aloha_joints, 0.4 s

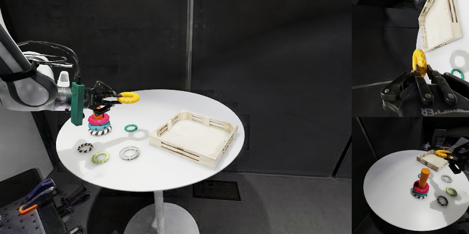R joints 49 8 -13 -150 -127 121 76, 518 187 208, 95 -17 -25, -24 7 -97, 23. Camera 189 -478 520, 61 63 -48, 72 -69 0
[0.860, 0.139, -0.226, -2.615, -2.212, 2.111, 1.324, 0.27]

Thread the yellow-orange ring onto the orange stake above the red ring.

[0.928, 0.062, -0.162, -2.628, -2.082, 2.064, 1.202, 0.00]
